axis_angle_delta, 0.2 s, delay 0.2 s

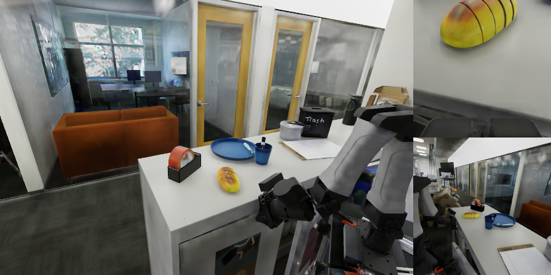R 319 70 -76, 81 -25 -53, -29 -96 1, 0. Camera 197 624 434, 49 -79 -37, -85 -53 2

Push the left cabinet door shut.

position: 1.6 -0.1 -0.3; rotation: 0.23 0.04 0.97 2.5
